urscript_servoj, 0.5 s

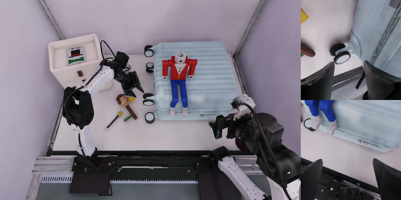R joints 22 26 73 -72 1 0, 101 -268 331, 85 33 -42, 36 -93 0, 84. L joints -20 112 94 -54 23 -41, 354 80 145, 14 -47 -87, 25 -84 49, 47. Camera -198 -24 971, 52 4 -85, 1 -100 -4
servoj([0.3796, 0.4509, 1.2699, -1.2620, 0.0133, 0.0062]) # right
rq_move(4) # right
servoj([-0.3564, 1.9484, 1.6327, -0.9447, 0.3973, -0.7090]) # left
rq_move(115) # left

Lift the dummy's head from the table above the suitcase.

rq_move(1) # right
servoj([-0.4145, 2.1648, 1.8296, -1.3435, 0.0637, -1.0478]) # left
rq_move(118) # left
